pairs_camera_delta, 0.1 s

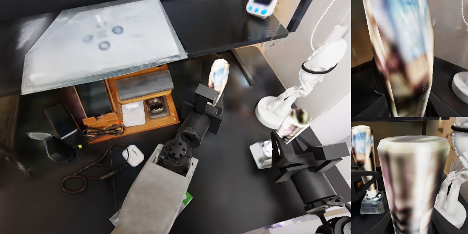R 239 39 469, -19 -80 57, 98 -16 11, 37. L 104 -58 565, 49 -69 53, 87 42 -26, 35. Camera 562, 0 -53 -85

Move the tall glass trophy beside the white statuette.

R: grip=-37 | L: position x=+41 y=+3 z=-7 rotation rx=-0.1 ry=+2.9 rz=+3.6 grip=-35
